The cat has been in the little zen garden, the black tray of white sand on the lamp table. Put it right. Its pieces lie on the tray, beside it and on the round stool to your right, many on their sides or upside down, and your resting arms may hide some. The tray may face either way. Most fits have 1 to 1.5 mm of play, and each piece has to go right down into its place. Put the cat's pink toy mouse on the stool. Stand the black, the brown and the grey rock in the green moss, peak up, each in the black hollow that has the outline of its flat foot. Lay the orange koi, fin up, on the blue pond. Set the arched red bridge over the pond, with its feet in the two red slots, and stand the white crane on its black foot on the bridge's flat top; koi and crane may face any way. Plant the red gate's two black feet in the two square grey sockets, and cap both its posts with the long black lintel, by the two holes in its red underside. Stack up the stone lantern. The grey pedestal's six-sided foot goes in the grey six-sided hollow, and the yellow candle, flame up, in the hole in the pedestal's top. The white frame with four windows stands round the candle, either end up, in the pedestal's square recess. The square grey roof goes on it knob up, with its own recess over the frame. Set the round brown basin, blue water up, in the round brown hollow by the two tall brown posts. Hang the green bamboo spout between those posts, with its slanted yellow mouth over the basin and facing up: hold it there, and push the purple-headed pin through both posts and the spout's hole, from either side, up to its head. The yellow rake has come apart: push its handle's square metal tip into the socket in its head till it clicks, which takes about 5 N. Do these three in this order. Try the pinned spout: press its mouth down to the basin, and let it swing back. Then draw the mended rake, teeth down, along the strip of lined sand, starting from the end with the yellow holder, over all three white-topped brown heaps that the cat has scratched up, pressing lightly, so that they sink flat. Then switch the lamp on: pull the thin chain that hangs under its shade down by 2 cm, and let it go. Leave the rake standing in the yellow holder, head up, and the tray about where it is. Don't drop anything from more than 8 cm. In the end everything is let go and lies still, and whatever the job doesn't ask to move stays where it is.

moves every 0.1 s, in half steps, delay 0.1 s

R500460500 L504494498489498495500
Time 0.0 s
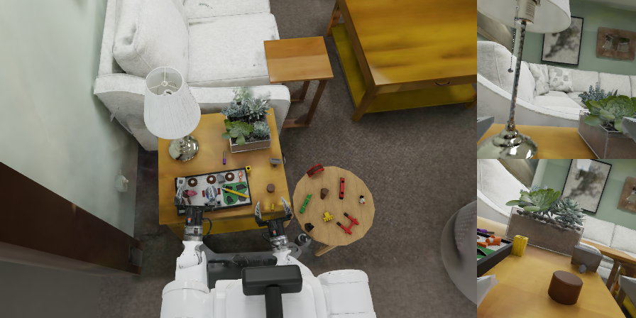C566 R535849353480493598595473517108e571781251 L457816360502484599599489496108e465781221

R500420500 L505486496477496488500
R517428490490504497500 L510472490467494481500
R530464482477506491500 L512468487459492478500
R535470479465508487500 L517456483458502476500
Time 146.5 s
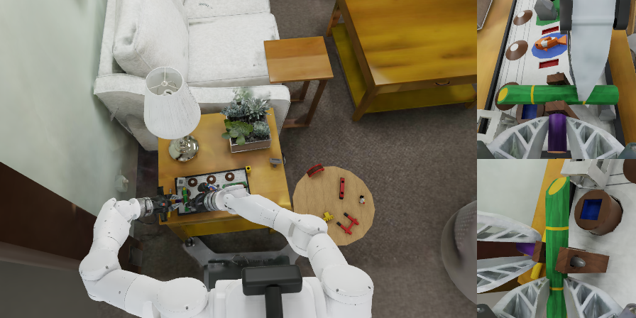C566 R442844343426566510566568532015e558763298 L436843349562570535516533407013e406738265

L493500500
hold
hold
hold
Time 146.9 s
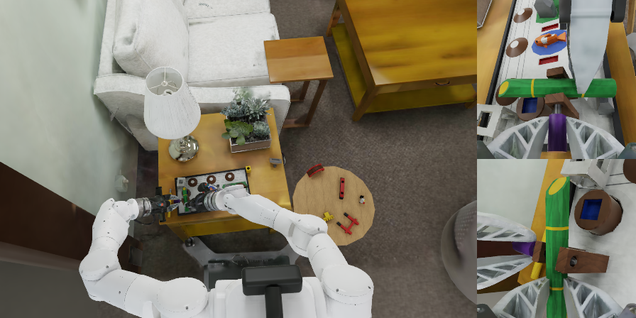C566 R442844343426566510566568532015e558763298 L434843349562570535516532407013e406738265

hold
R499500502
R499502502
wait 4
L503500500
L507500500
L507500500
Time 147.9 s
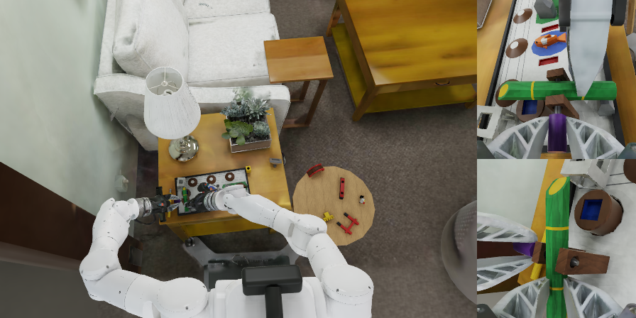C566 R442845344426566510565569532015e558763298 L435843349562570535516532407013e407738265

L506500502
L504500501
L506500502
hold
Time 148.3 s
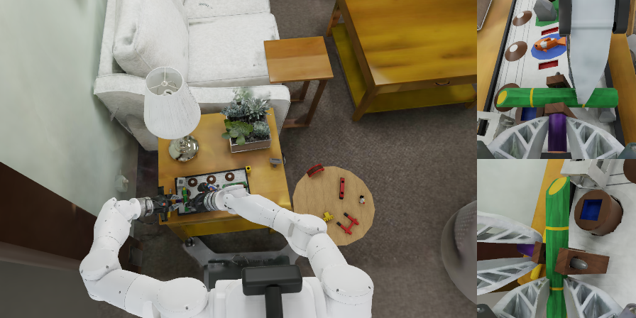C566 R442845344426566510566568532015e558763298 L436843349562570535516532407013e407738265

hold
hold
hold
R500500500501500498514
R500500500501500498509
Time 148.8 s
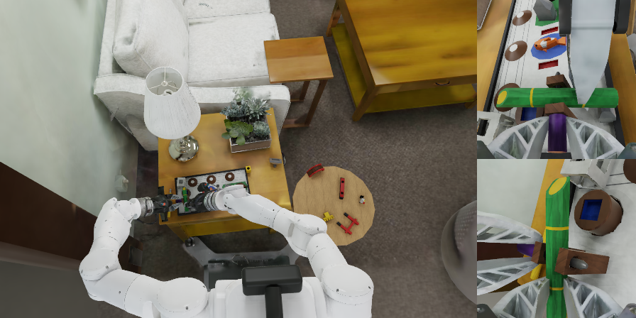C566 R442845344426566510566568532015e558763298 L436843350562571535516532407013e406738265

R498498499502498501506
hold
hold
R503502502
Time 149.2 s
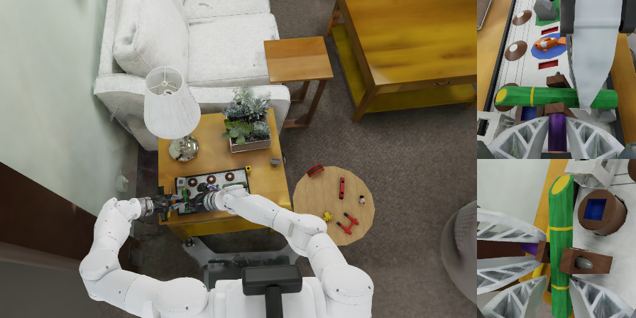C566 R441844343426566509565568533024e558763298 L436843350562571535516532407013e406738265

R512494501 L503500500500500500514
R518486499 L503500500500500500508
R531476498 L494492495500500500505
R540472497 L483484493
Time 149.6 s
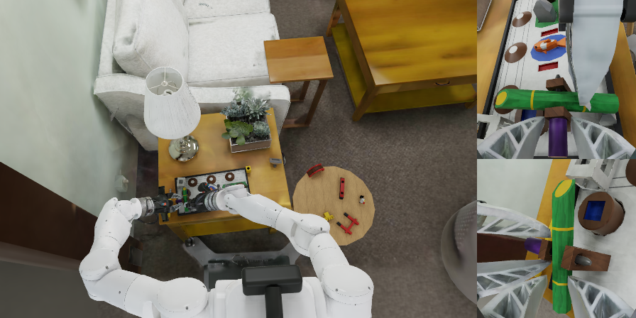C566 R443842343426566510565568534024e561764298 L437842350562570535516532407022e406738265

R552474506497506498500 L471474486
R561478515498510496500 L466466485
R588484529499516492500 L480472497495498511500
R612488537497522488500 L499480512487496521500
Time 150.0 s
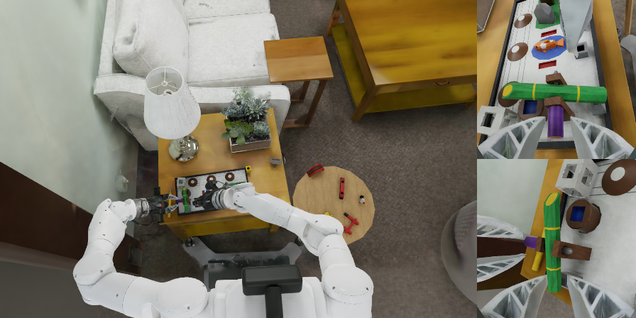C566 R453836345428568512568567530024e572764297 L433839347560572534516531406021e404734263

R628494545496532482508 L523474527480496530493
R631498544495538479508e569510464 L526472532476494539493
R629498537494540481510e558510461 L533462539478494541490
R625502532494540481506 L538464540478496541494
